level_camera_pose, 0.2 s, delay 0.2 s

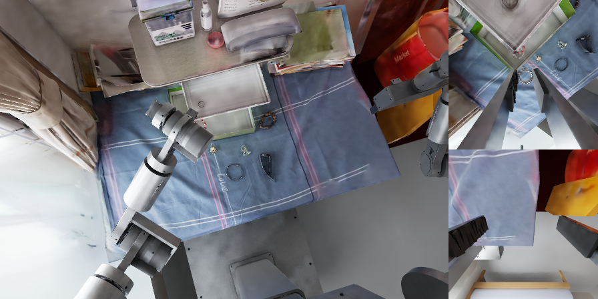R 518 997 345, 1 100 0, 95 -1 30, 96. L -100 964 254, 7 99 16, 85 2 -53, 20. Camera 1198, 0 98 20, 100 0 0
R629749336501600500595499530096 L475741314507599516585502447020

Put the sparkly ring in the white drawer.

L476733316508598518584503446000
